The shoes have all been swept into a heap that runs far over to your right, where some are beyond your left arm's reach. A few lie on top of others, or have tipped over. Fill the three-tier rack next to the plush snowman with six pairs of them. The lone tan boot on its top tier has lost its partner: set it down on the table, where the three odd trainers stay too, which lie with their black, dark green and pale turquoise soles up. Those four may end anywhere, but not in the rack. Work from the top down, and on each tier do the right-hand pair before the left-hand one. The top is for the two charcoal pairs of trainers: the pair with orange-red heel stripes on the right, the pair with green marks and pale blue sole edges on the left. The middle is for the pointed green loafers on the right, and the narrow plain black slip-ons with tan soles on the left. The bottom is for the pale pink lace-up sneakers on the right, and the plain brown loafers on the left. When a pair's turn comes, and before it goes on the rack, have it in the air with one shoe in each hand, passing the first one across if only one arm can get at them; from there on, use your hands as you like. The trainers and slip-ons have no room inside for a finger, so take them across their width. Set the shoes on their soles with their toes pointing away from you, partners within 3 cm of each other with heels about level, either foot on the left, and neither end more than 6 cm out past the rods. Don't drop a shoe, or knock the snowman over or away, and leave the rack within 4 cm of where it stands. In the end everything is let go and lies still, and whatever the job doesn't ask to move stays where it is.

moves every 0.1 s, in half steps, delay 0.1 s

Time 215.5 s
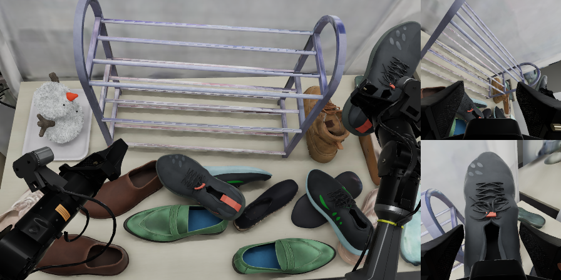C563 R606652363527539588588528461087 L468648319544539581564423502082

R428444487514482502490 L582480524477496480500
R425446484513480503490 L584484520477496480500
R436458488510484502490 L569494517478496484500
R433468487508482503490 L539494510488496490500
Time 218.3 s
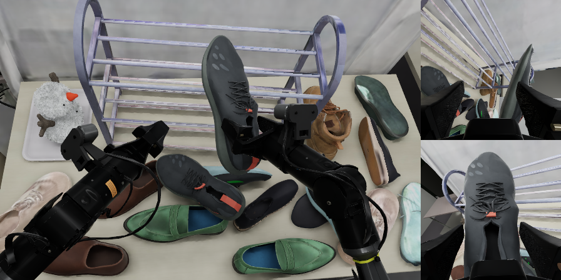C563 R523649335444543571581548535087 L484646324548546575554417516082

R446536469487480500490
R442538465484478499490
R440538461486476498490
R447534466486478498490
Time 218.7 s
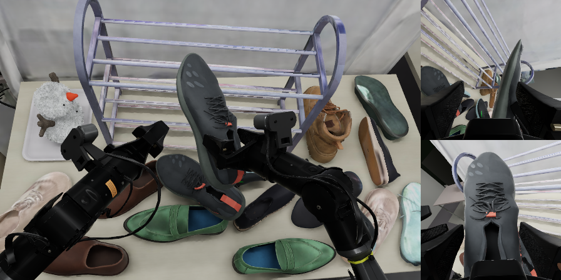C563 R514653329436546562576550541087 L484646324548546575554417516082

R456532471487482497490
R463530476489486496490
R469526478490488498490
R473524482490490498490
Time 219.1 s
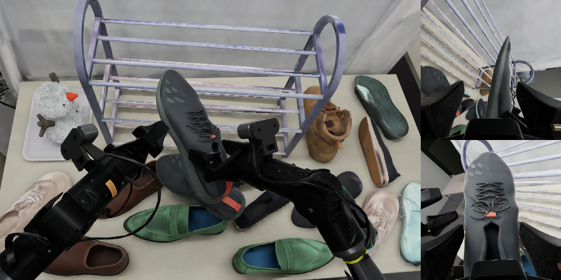C563 R509655323431548555573552545087 L484646324548546575554417516082

R478524487490490498490
R478522488492492497490
R478524488492492497490
R480524488492492497490
